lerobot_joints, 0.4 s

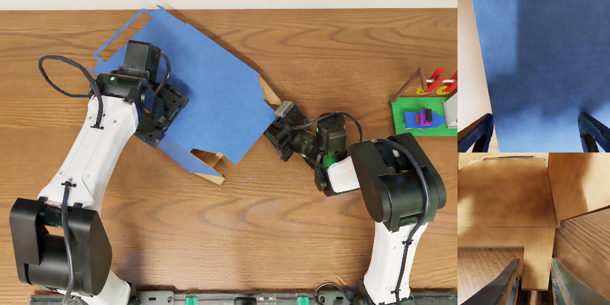R joints 13 125 42 58 -37 -14, 419 -57 17, 57 74 -35, 78 -62 -4, 28. L joints -10 102 83 -54 9 -62, 384 162 126, 24 -18 -95, 75 -59 30, 73. Camera 53 36 883, 32 0 -95, 0 -100 0
{"right_j1.pos": 12.8, "right_j2.pos": 125.1, "right_j3.pos": 42.2, "right_j4.pos": 57.9, "right_j5.pos": -37.1, "right_j6.pos": -14.5, "right_grip.pos": 30, "left_j1.pos": -10.4, "left_j2.pos": 101.9, "left_j3.pos": 82.6, "left_j4.pos": -54.3, "left_j5.pos": 8.6, "left_j6.pos": -62.4, "left_grip.pos": 78}

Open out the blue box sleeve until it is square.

{"right_j1.pos": 12.9, "right_j2.pos": 124.8, "right_j3.pos": 42.3, "right_j4.pos": 57.5, "right_j5.pos": -36.0, "right_j6.pos": -16.2, "right_grip.pos": 41, "left_j1.pos": -10.0, "left_j2.pos": 102.0, "left_j3.pos": 80.4, "left_j4.pos": -54.9, "left_j5.pos": 8.3, "left_j6.pos": -61.8, "left_grip.pos": 77}
